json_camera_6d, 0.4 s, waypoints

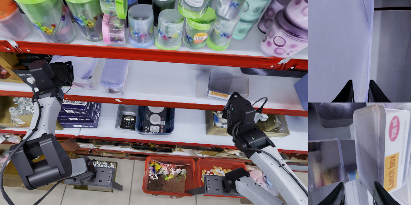R 331 -20 718, 31 -60 74, -14 74 66, 32. L -375 -165 773, 2 -65 76, 5 -76 -65, 18. Camera 743, 3 -49 -87
{"right": {"position": [0.331, -0.020, 0.718], "rotation": [0.939, 0.312, -0.143, -0.144, 0.736, 0.661], "gripper": 0.032}, "left": {"position": [-0.375, -0.165, 0.773], "rotation": [-0.999, -0.049, -0.013, 0.046, -0.762, -0.646], "gripper": 0.018}}

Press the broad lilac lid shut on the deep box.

{"right": {"position": [0.331, -0.020, 0.718], "rotation": [0.939, 0.312, -0.143, -0.144, 0.736, 0.661], "gripper": 0.032}, "left": {"position": [-0.376, -0.144, 0.803], "rotation": [-1.000, -0.017, 0.004, 0.011, -0.813, -0.583], "gripper": 0.017}}
